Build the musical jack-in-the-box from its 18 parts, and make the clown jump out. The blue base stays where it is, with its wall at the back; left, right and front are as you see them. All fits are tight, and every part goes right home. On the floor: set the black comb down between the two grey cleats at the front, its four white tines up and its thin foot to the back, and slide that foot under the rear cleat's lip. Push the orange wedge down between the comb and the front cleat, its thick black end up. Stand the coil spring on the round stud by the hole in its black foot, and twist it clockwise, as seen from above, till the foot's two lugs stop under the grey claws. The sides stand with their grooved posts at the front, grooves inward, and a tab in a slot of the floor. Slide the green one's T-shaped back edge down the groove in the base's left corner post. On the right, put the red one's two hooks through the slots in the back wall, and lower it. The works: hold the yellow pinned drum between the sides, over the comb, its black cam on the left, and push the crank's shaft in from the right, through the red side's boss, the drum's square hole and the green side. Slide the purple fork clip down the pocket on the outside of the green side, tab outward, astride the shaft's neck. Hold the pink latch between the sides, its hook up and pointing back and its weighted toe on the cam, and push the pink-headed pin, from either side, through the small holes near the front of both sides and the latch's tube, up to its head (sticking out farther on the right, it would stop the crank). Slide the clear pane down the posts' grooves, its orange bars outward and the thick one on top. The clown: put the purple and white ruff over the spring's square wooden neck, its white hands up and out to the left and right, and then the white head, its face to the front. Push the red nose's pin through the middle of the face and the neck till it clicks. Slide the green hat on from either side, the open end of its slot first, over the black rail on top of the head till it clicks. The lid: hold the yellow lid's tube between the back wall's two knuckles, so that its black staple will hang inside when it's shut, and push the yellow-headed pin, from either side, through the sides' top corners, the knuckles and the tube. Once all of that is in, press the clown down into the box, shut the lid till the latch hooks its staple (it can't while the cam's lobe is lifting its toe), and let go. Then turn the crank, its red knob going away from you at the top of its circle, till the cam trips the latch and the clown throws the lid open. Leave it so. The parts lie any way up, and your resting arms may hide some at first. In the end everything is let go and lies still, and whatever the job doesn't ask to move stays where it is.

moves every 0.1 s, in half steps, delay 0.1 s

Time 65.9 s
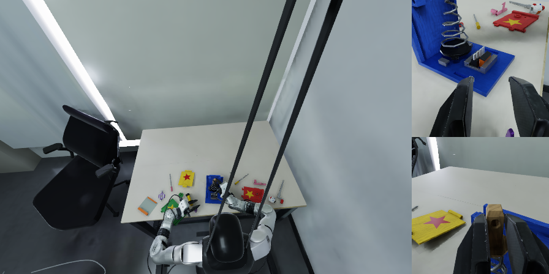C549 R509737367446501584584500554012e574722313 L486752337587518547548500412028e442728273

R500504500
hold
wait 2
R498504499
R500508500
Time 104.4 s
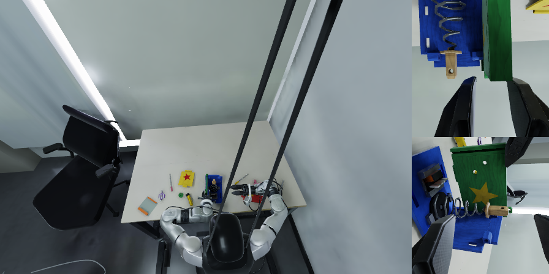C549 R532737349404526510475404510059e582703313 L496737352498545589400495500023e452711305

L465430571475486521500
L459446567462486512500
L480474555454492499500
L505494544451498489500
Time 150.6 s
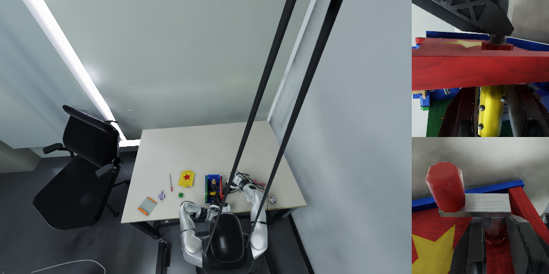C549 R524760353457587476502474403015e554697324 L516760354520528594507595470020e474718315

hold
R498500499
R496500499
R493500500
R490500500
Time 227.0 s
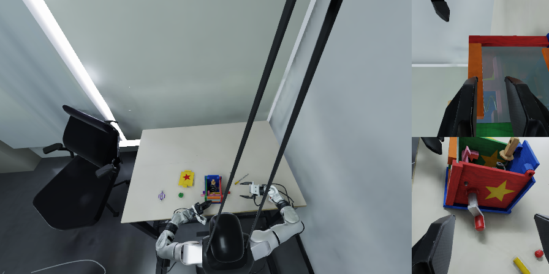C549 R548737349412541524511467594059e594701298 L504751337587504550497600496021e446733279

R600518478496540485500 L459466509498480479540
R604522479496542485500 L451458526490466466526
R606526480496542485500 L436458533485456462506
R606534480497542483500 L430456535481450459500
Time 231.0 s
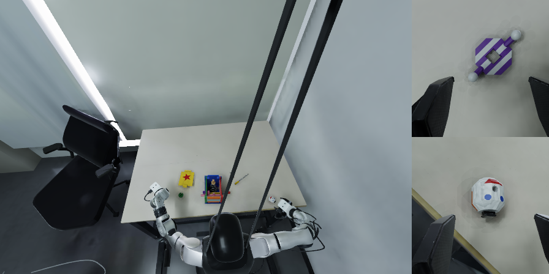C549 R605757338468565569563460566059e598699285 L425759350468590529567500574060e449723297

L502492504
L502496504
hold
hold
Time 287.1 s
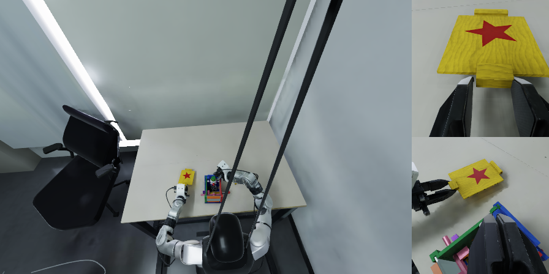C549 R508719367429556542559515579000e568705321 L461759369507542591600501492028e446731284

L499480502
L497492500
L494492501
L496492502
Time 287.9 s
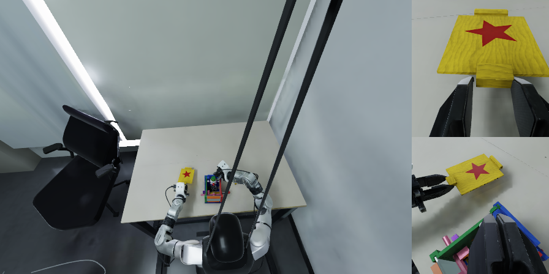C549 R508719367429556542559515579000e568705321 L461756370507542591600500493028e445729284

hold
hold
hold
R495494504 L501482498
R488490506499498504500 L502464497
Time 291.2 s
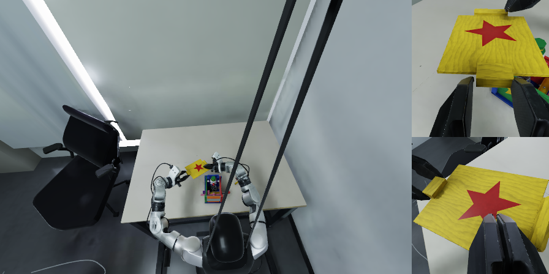C549 R493712376410535525537534587000e552699325 L472714366571540558563500423028e443706296

R498512499498500499508 L500498500500500500508
R497524498 L503498500
R496526502 L503496502500498500500
R496524505 L505492504501496498500
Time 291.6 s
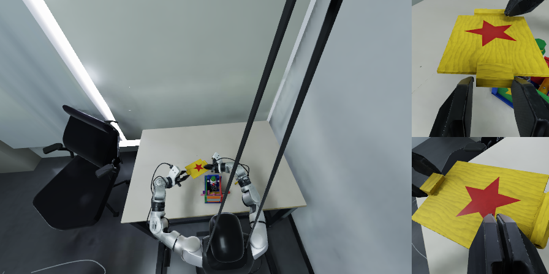C549 R493714376410536524537534587000e552700325 L472714366571540558563500422028e443706296

R497522508 L506484505502492497500
R499524509 L511478505505490496500
R493528507 L513468507507490493500
R489530505 L511466508507488493500
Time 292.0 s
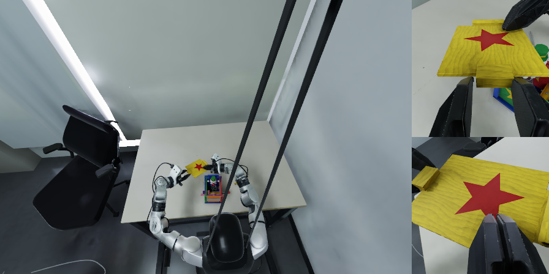C549 R492717377409535524536534587000e551701325 L473712367569539561567500425028e443706296

R486528499 L510464510507486493500
R482524494 L513462509509486494500
R480520490 L515460511509486494500
R478514486 L516462509510488493500
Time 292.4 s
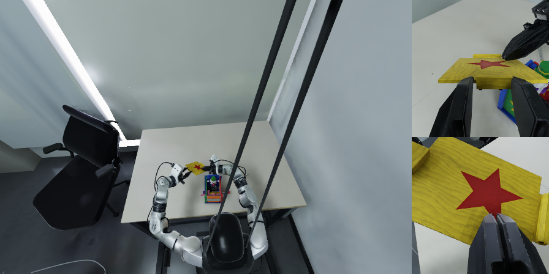C549 R489721377410536525537533587000e549703325 L475708369564535569573501431028e443705296

R484510488 L511472505506494495500
R483504485 L510474503506494495500
R483502485 L509478504505494496500
R481502481 L509476504506494495500
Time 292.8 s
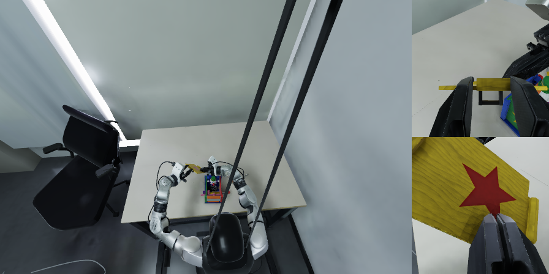C549 R487722375410537525538532587000e549704324 L476704370560531573577502436028e444705296

R487502488 L508484503
R489498487 L509484501
R489496487 L509482501504498498500
R489498487 L507484500
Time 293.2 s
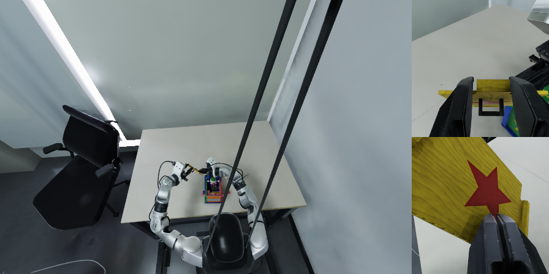C549 R485722373410537525538532587000e549705324 L477702371559529576579503438028e444705297

R489498487 L506486502504498498500
R491498491 L506486502504498498500
R493498493 L506488499
R496500495 L506492499
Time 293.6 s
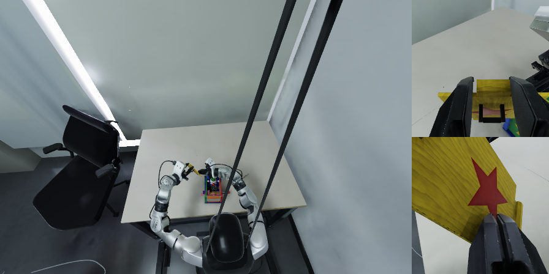C549 R484721372410537525537532587000e550706324 L477700372557528577580503440028e444705297

R496500495 L504494498
R497502498 L503496500
L503496500
L501496498
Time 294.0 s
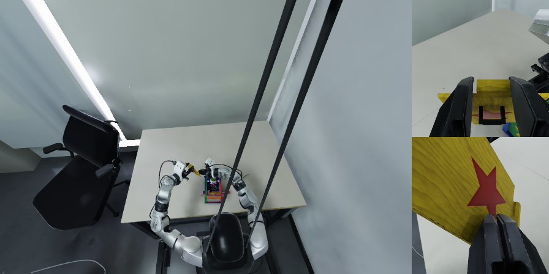C549 R483721372410537525537533587000e550706324 L478700372557528577580504440028e444705297

hold
hold
hold
hold
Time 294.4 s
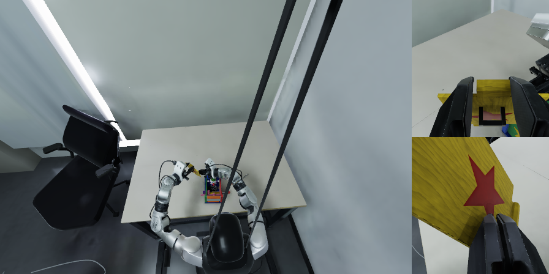C549 R483721372410536524537534587000e550706324 L478699372558527577580503439028e444705297

hold
R510494500503502500490
R522490501506502499500
R537484500518508496500
R542480496526512494500
R538478485537516493523
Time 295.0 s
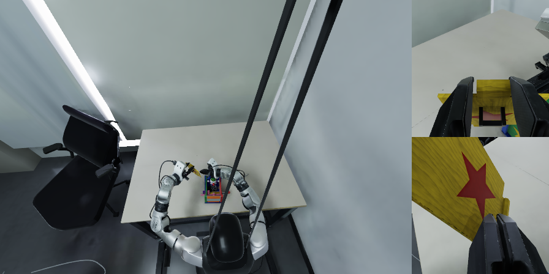C549 R488721372412536530541529587000e555708324 L478699372558527577579503439028e444705297

R529474481545518493523
R508480469549520494516
R492484460554520494500
R480490466554522494500
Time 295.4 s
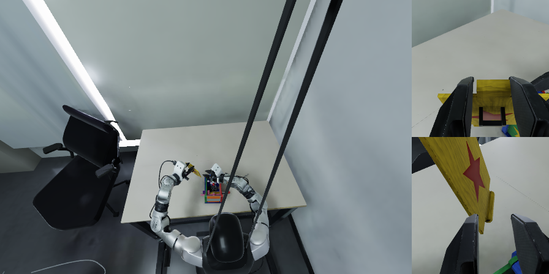C549 R493720368417532547551506586023e564715321 L478699372558527577580503439028e444705297

R478496479552522493500
R474500501538518495500
R475502517525512496500
R479502529512508497500
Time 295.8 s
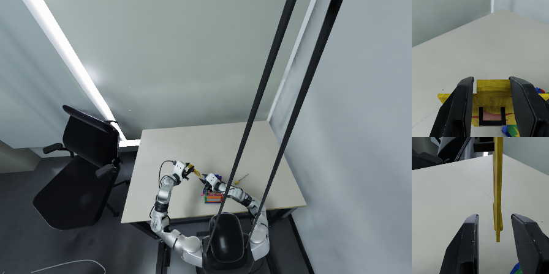C549 R488720364423520560558485580023e563721318 L478699372558527577580503439028e444705297

R481504533508506496500
R488504526504504498500
R493502520504504498500
R499500512506504499492
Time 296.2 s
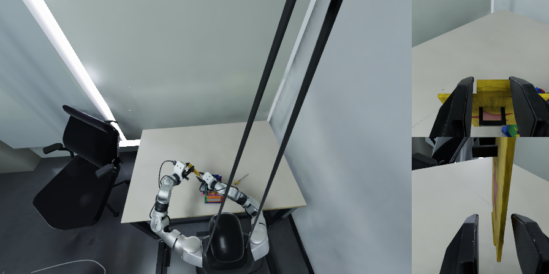C549 R484721368424519562560482578023e558721320 L478699372558527577580503439028e444705297

R500496507506502499492
R502496504506502499487
R504498505504502498489
R504498505504502498492
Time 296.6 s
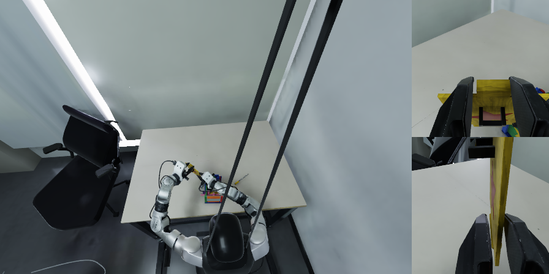C549 R484721368425519563560482578007e558721320 L478699372558527577580503440028e444705297

R502498504
R502498504
hold
hold
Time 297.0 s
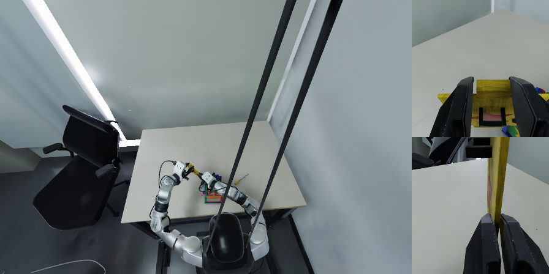C549 R484721369425519563560481577003e558721320 L478699372557527577580503440028e444705297

hold
hold
hold
L502500501500500500514
L502500501500500500506
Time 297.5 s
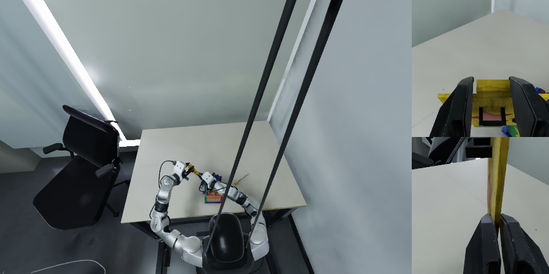C549 R484721369425518564560480577003e558721320 L478699372557527577580503440030e444705297

hold
hold
hold
hold
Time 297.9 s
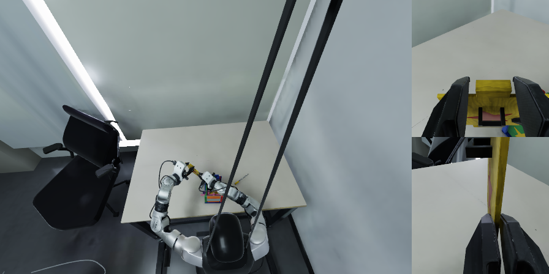C549 R484721369425518564560480577003e558721320 L478699372557527577580503440034e444705297

hold
L500506500
L502510501
L502514501
L503512502
L502508501
hold
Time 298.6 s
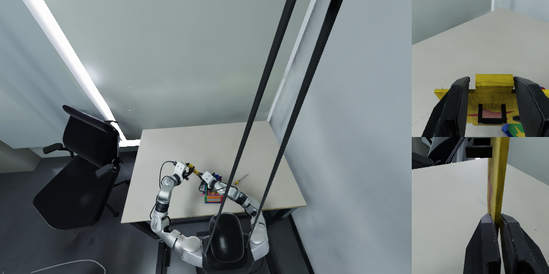C549 R484721369425518564560480577003e558721320 L478701372557527577580503440034e444706297

L500500500501500498494
L500500500501500498494
L500500500500500500489
L501498498500500500489
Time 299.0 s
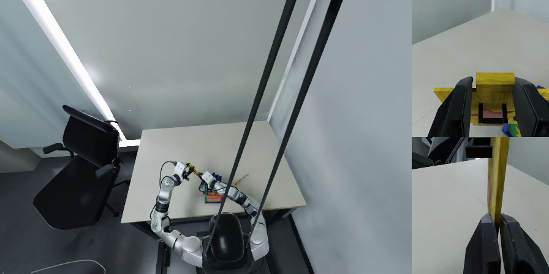C549 R484721369425518564560480577003e558721320 L478702372557527577580503440028e444706297

L501498498500500500489
L501498498500500500494
L501500498500500500494
L501500498500502500494
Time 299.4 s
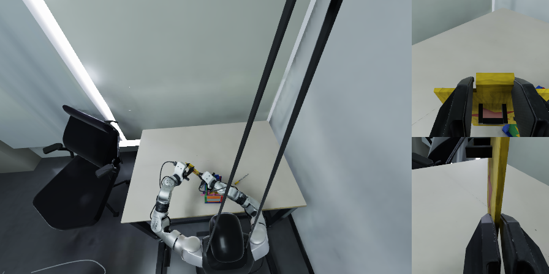C549 R484721369425518564560480577003e558721320 L478702372557527577580503440028e444706297

L500500500500502500504
hold
hold
hold
hold
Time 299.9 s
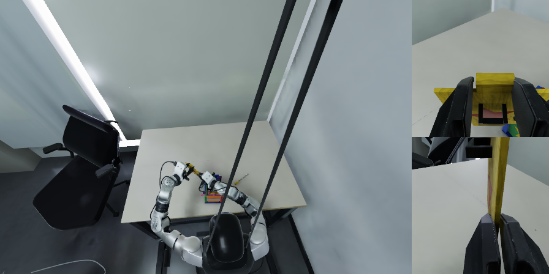C549 R484721369425518564561480577003e558721320 L478702372557527577580503440028e444706297

R500500500500500500516
R500498500500500500516
R507496493500500500511
R514496488
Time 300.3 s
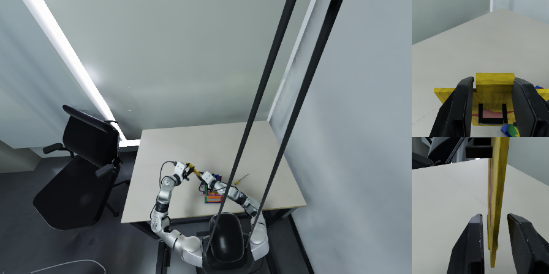C549 R484721369425518564561480577017e558721320 L478702372558527577579503439028e444706297

R524494478
R530494472
R544496477500506507505
R552498486499514514505
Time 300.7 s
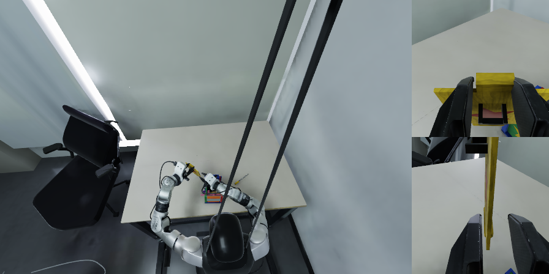C549 R489720366426518565561479576019e563722318 L478702372558527577579503439028e444706297

R574500494495530524500 L511500505497494500500
R590496499492542531500 L521502512494488501500
R595498502487550535500 L534506517489480502500
R592500505485552534500 L542508521483474503500
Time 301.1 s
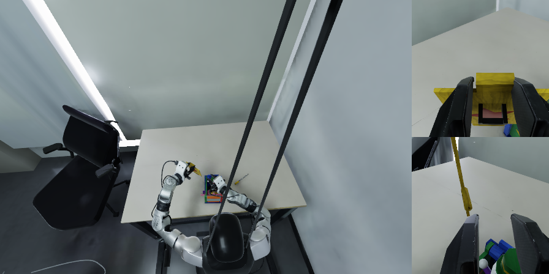C549 R503722365439513578577491563022e570728311 L480701374553528580583503444028e446706300

R586504511484554533500 L542508521480470503500
R581512512482554531500 L536508519480470503500
R577520516479556529500 L528510516479468502500
R574530517476556527500 L527510514480468503500
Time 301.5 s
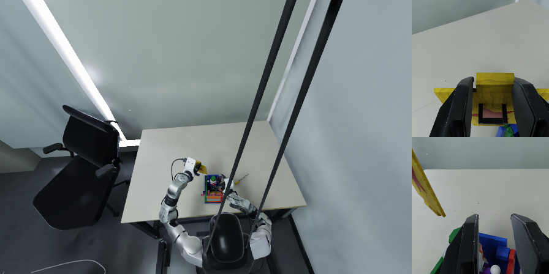C549 R518723367466512593594512533022e571735305 L488702378538537585591500459028e453705307

R570538519474554526500e481516491 L527510510480468503500
R569548521472554522500e479514495 L526510509480468503500
R565558520470554520500 L525510506480468503500
R560564519468554521500 L526510504480468503500
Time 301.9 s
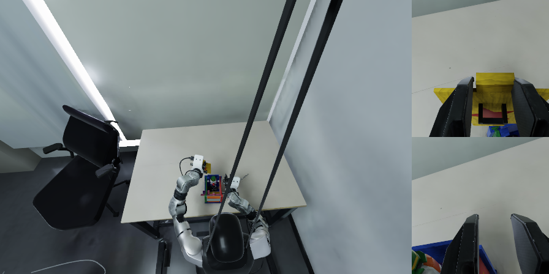C549 R530728371496523597596529497022e567738303 L494703381521547586597499477028e464703314

R565570523467556518500 L532512501479468505500
R567574524467556515500 L534512500480468503500
R567582524465554514500 L546516499485478504500
R569590521465552514500 L544516500490482503500
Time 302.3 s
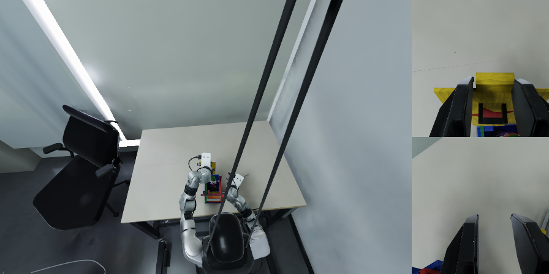C549 R541740375523543587584536460022e559740304 L500704381504556583600499496028e475701318

R569596518465550511500 L542514501495490504500
R570598516466548510500 L536512499
R557584514473536507500 L517506500
R546570509479528505500 L508500499
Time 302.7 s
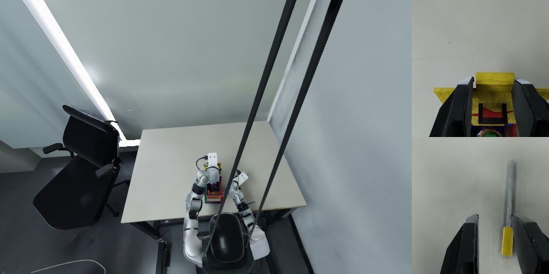C549 R553756379542563566564531429022e554738307 L507707381499560580600499502028e481700318

R524540505489514502500
R506516502495504496500 L504500498
L506500499
R493496503502496497500 L506500499
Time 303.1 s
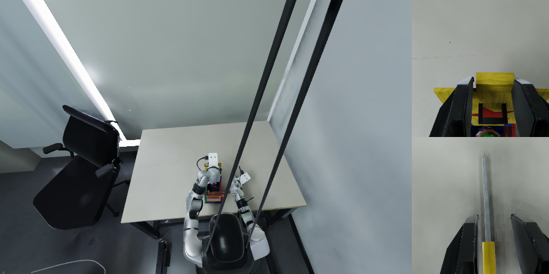C549 R558763379547569555555526421022e553736310 L507707381498560580600499502028e482700319

R493496503502496497500 L506498499
R493494503502496497500 L503498500
R493496503502496497500
R496496502
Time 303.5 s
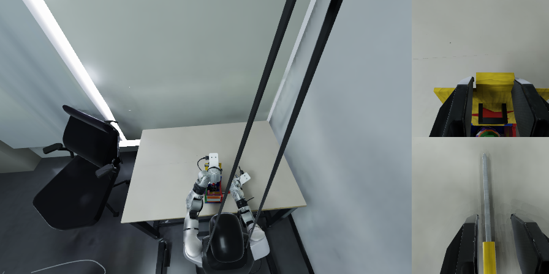C549 R558763379547568556555526421022e553736310 L508707381498559580600501502028e482700319

hold
hold
hold
hold
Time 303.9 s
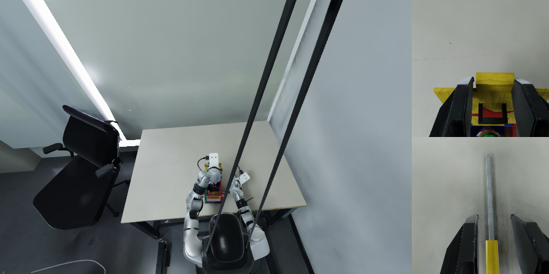C549 R557762379547568557557526422022e553736310 L508707381498559581600501502028e482700319

R509512509500500500491
R516522519500498500491
R522532524498500499495
R524532525
R520526517
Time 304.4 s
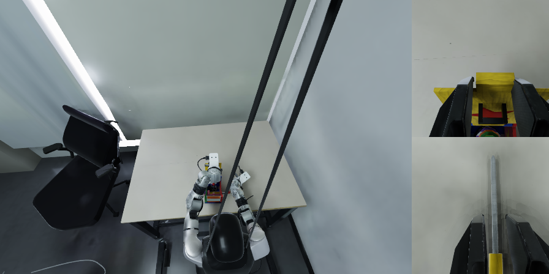C549 R559766383547567558558526423014e553734311 L508707381498559581600501502028e482700319

R516520509
R513516507
R511512508
R508508506
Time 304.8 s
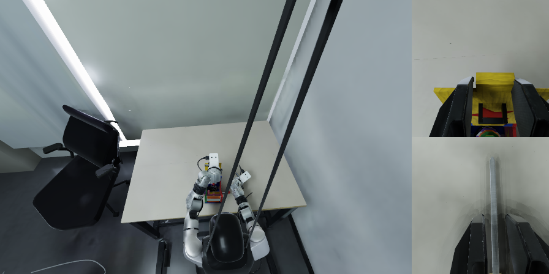C549 R561769385547567557558526423014e551731314 L508707381498559581600501502028e482700319

R506506502
R503504500499500502486
R502504497499500502486
hold
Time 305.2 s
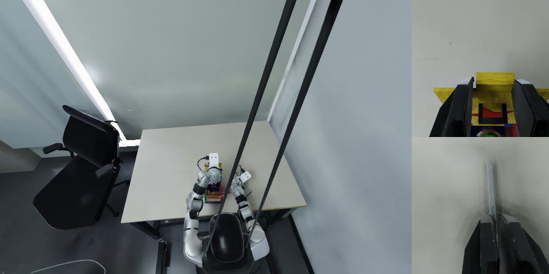C549 R562769386547567558558526423004e551730315 L508707381498559581600501502028e482700319

hold
hold
R501494498
R501486498
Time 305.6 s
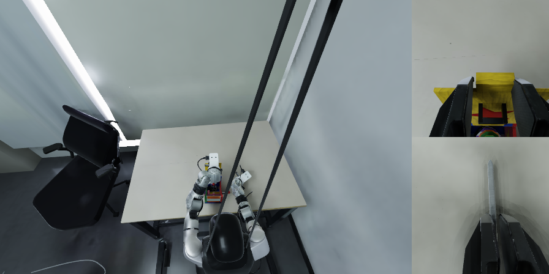C549 R562769386547567558558526423004e552731314 L508707381498559581600501502028e482700319

R500472500
R496464502
R496456502
R496452502
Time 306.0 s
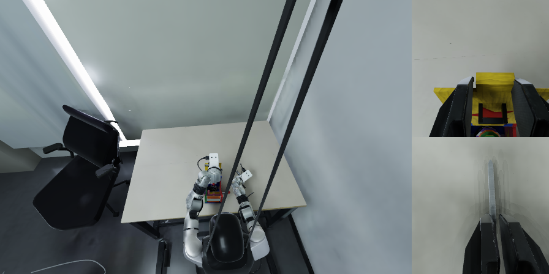C549 R563765385547567557557526422004e553731314 L508707381498559581600501502028e482700319

R497466500
R494484501
R494496501
hold
